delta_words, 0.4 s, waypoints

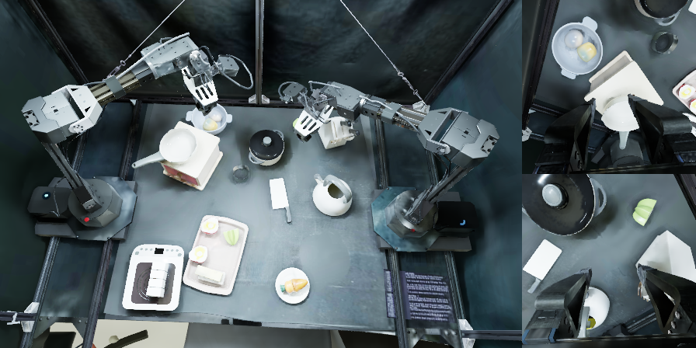R 160 903 550, -11 99 10, 65 0 76, 58. L -157 817 581, 2 100 -1, 49 -1 -87, 42. Camera 1040, 2 91 41, 100 -2 0

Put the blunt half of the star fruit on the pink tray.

R left 7 down 43 away 77 tipaway 2 cw 9 tipleft 2 close 1 L left 2 down 2 away 1 tipleft 1 close 1
